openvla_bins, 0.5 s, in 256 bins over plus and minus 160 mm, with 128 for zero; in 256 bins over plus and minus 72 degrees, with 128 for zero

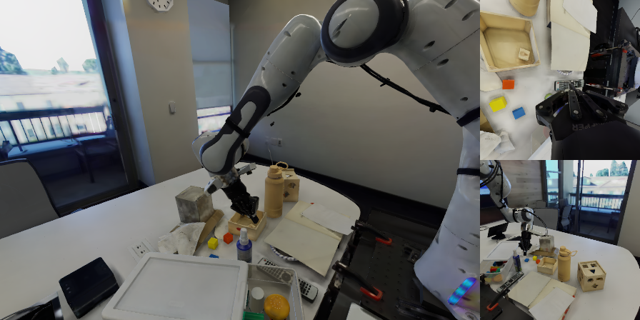R 54 210 714, 55 82 19, 68 -30 -67, 0. Camera 625, -2 -93 -36

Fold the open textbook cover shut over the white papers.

131 182 164 124 113 118 0
